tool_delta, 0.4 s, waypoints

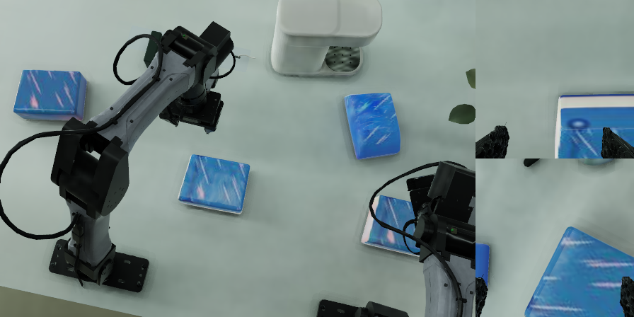R 371 936 111, 34 90 26, 22 20 -95, 94. L -92 967 288, -5 98 -20, 97 0 -24, 66. Camera 1072, 0 98 22, 100 0 0

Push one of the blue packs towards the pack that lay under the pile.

R509542528500471535501 L500500500500500500499
